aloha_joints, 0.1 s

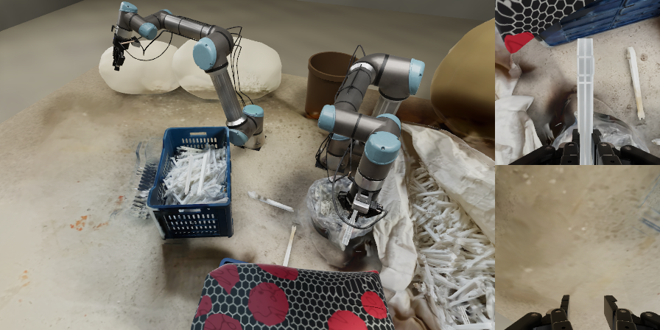R joints -8 -70 66 -107 -69 -55, 122 -984 392, 31 -38 -87, 65 76 -10, 42. L joints 83 -80 80 -89 -87 -178, 577 319 320, 0 5 -100, -14 -99 -5, 15. Camera 1148 168 1066, -64 -25 -72, -36 93 0
[1.451, -1.403, 1.392, -1.560, -1.523, -3.113, 0.17, -0.148, -1.219, 1.154, -1.867, -1.202, -0.966, 0.48]

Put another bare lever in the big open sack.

[1.625, -1.364, 1.243, -1.443, -1.514, -3.198, 0.00, -0.148, -1.219, 1.154, -1.867, -1.202, -0.966, 0.48]
